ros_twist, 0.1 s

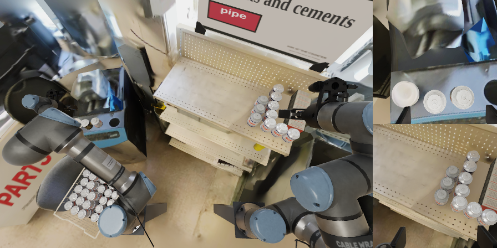R 376 -363 429, 50 1 -87, -1 -100 -2, 87. L 642 838 -51, 36 2 -93, 8 -100 1, 88. Camera 87 -2 979, 40 3 -91, 2 -100 -2

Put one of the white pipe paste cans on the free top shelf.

right_twist: {linear: {x: 0.000, y: 0.000, z: 0.000}, angular: {x: 0.00, y: 0.00, z: 0.00}}
right_gripper: {position: 0.087}
left_twist: {linear: {x: -0.023, y: 0.031, z: -0.249}, angular: {x: 0.00, y: 0.03, z: 0.01}}
left_gripper: {position: 0.088}
